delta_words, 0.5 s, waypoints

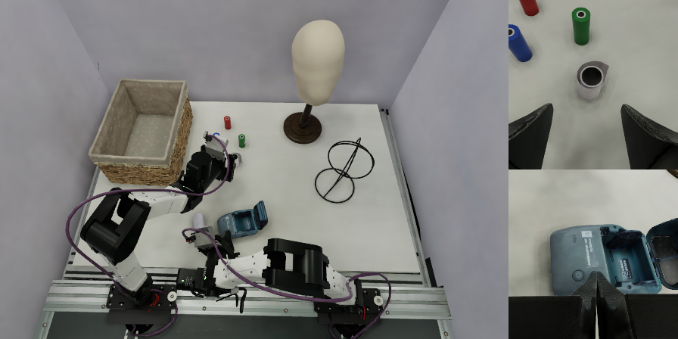R -82 933 320, 5 20 98, 89 -45 5, 0. L -96 894 562, 39 34 85, 91 -4 -41, 64. Camera 991, 0 86 51, 100 0 0

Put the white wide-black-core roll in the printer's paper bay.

R right 4 down 29 near 5 tipnear 6 tipright 1 L right 10 down 12 away 11 tipaway 9 cw 5 tipright 2 open 1
